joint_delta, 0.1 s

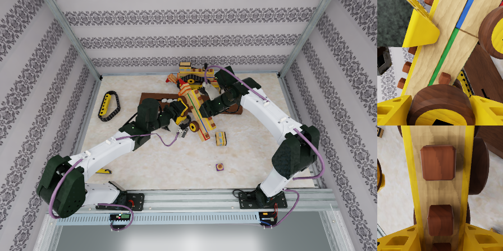R joints 25 99 92 -58 -26 -1, 331 -64 195, 14 55 -82, 57 -72 -38, 31. L joints -31 77 48 8 18 99, 323 30 214, 56 -74 -36, -19 32 -93, 51. Camera -102 2 848, 49 1 -87, -1 -100 -1

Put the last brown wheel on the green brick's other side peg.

R500500500500500500469 L492540521507488495460
